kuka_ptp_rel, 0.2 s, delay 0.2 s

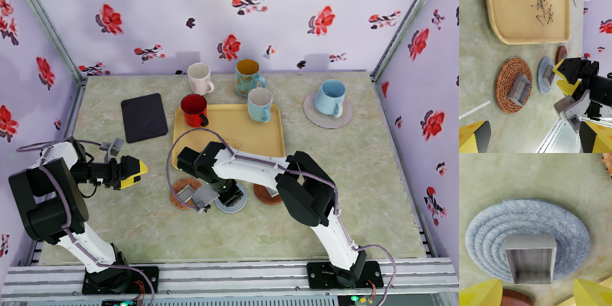R joints 58 125 97 -68 14 -66, 244 9 45, 16 -21 -97, 82 57 2, 51. L joints 23 98 57 -67 60 31, 269 262 116, 19 -86 -47, -6 -49 87, 67. Camera -158 16 955, 51 -1 -86, -2 -100 0

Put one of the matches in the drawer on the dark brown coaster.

R: PTP_REL {A1 -3.11, A2 0.96, A3 1.49, A4 1.35, A5 -2.00, A6 0.59}
R: GRIP(47.2)
L: GRIP(67.6)
